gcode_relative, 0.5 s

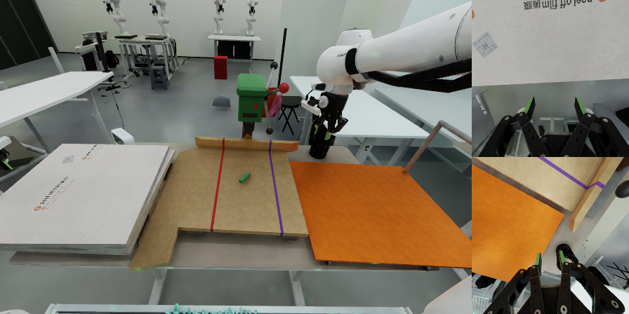R 594 -349 176, -1 1 -100, 87 49 0, 45. L 391 754 103, 0 -10 -99, -100 4 0, 82. Camera -72 8 576, 79 -3 -62, -1 -100 3

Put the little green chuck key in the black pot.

T1 G91 G1 X-107.1 Y71.2 Z-0.5 A0.0 B0.0 C6.7 S43.9
